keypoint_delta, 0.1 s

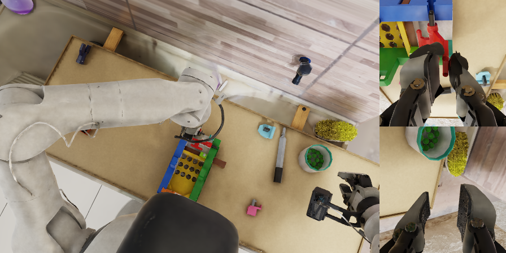R 382 852 48, -4 82 57, 9 -56 82, 30. L 18 902 188, 6 100 -3, 42 1 91, 6. Camera 1060, 0 98 21, 100 0 0

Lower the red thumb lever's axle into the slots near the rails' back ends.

R500500500500502496501498504 L498504501496500494501500505
